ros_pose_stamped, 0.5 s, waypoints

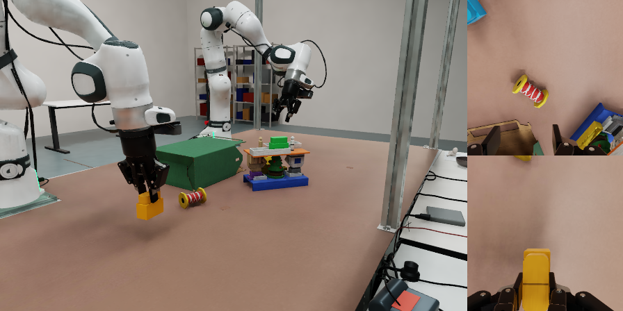R 516 -419 111, -1 13 -99, 99 16 2, 30. L 437 416 201, -8 -39 -92, 97 -23 2, 60. Camera 1120 -907 397, -57 79 -24, 81 58 0
right_pose: {position: {x: 0.5163, y: -0.4194, z: 0.1112}, orientation: {x: -0.646, y: -0.761, z: -0.049, w: 0.046}}
right_gripper: {position: 0.0301}
left_pose: {position: {x: 0.4370, y: 0.4160, z: 0.2005}, orientation: {x: 0.769, y: 0.605, z: -0.156, w: 0.133}}
left_gripper: {position: 0.0601}

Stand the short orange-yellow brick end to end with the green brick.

right_pose: {position: {x: 0.5420, y: -0.2101, z: 0.1875}, orientation: {x: -0.791, y: -0.607, z: -0.060, w: 0.049}}
right_gripper: {position: 0.0000}
left_pose: {position: {x: 0.3435, y: 0.6029, z: 0.1437}, orientation: {x: 0.602, y: 0.758, z: -0.153, w: 0.200}}
